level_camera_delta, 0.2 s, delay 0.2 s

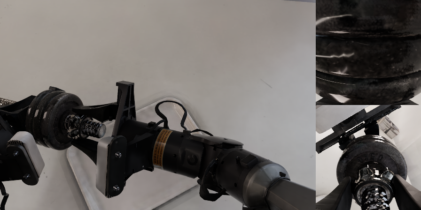R -118 477 224, -91 24 35, 10 -68 73, 46. L -209 507 271, 41 32 85, 9 92 -39, 23. Camera 647, 0 88 48, 100 0 0

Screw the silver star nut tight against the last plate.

R502501501393527541489 L506471505510501491477
